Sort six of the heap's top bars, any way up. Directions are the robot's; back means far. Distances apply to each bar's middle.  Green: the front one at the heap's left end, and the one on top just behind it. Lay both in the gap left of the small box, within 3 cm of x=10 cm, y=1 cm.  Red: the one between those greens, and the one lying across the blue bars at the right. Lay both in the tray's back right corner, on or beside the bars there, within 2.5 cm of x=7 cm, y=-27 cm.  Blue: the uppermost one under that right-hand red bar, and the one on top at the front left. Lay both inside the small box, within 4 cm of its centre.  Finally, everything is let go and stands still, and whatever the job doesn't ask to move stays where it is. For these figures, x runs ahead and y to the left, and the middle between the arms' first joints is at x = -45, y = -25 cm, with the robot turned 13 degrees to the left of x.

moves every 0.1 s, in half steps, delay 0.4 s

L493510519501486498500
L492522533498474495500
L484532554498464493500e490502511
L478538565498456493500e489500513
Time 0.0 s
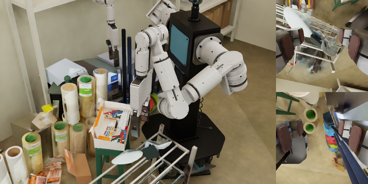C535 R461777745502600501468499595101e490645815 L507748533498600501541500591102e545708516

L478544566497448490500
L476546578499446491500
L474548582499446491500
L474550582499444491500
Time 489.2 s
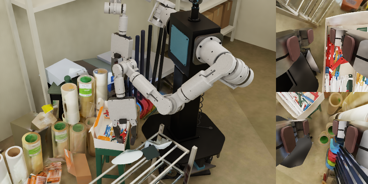C535 R472779697491599490429500570071e468655787 L488827589511596475402514511052e540748574

hold
L500500500500500500507
hold
hold
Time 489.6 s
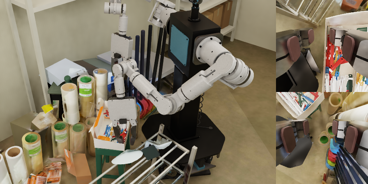C535 R472779697491599490429500570070e468655787 L488827589511596475402514511050e540748574

hold
L500498500500500500507
L500500500
hold
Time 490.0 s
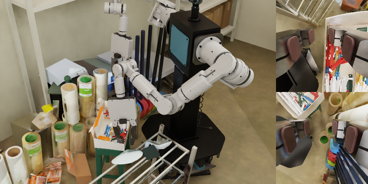C535 R472779697491599490429500570070e468655787 L488827589511596475402514511049e540748574

L500500500500500500506
hold
hold
hold
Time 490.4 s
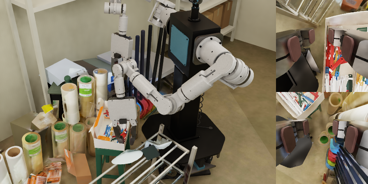C535 R472779697491599490429500570071e468655787 L488827589511596475402514512049e540748574

L500500500500500500508
hold
hold
L500500500500500500506
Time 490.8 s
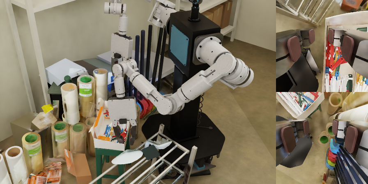C535 R472779697491599490429500570070e468655787 L488827589511596475402514512051e540748574

hold
hold
hold
L500500500500500500508
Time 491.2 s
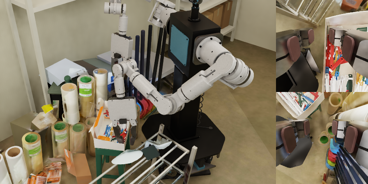C535 R472779697491599490429500570070e468655787 L488827589511596475402514512053e540748574

hold
hold
L500500500500500500505
L500500500500500500505
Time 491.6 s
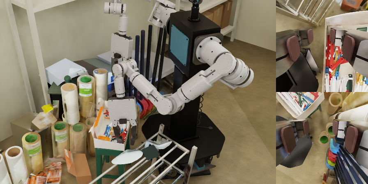C535 R472779697491599490429500570071e468655787 L488827589511596475402514512055e540748574

hold
hold
L500500500500500500508
hold
